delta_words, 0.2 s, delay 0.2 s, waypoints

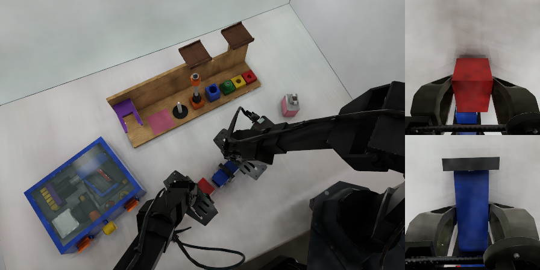R 100 735 201, 12 99 12, 69 0 -73, 37. L -19 732 97, 16 97 16, -71 0 71, 46. Camera 763, -1 94 35, 100 1 0

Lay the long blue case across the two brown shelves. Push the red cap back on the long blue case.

R right 0 tipaway 0 close 37 L right 5 near 3 tipaway 0 close 46
